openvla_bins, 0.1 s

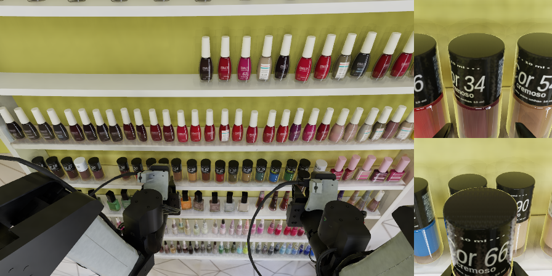R 229 124 574, 3 -49 87, 100 0 -3, 28. L -112 112 620, 2 -50 87, 100 1 -2, 33. Camera 505, -1 -77 -63

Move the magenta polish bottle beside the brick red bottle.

128 128 128 128 128 128 45 128 126 130 128 128 128 83
